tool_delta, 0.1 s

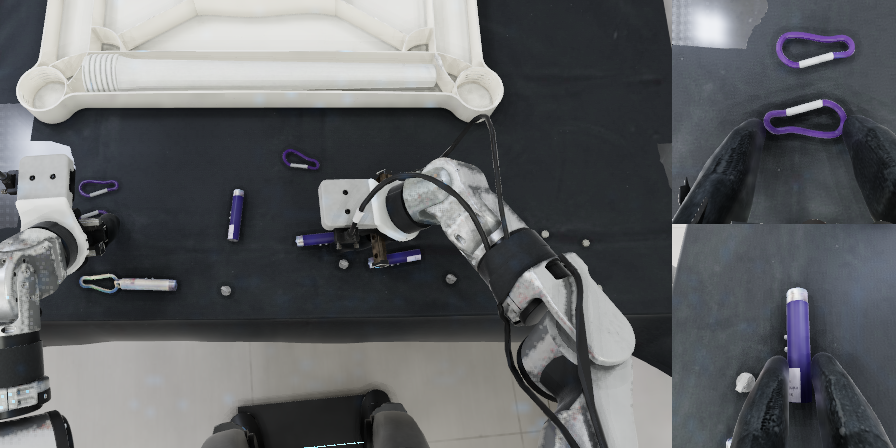R 20 701 177, -63 77 -8, -12 1 99, 13. L -271 700 190, -3 88 48, 100 -1 8, 47. Camera 719, 3 96 26, 100 -3 0

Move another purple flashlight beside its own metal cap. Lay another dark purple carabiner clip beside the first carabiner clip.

R497503498498501502487 L500500500500500500494
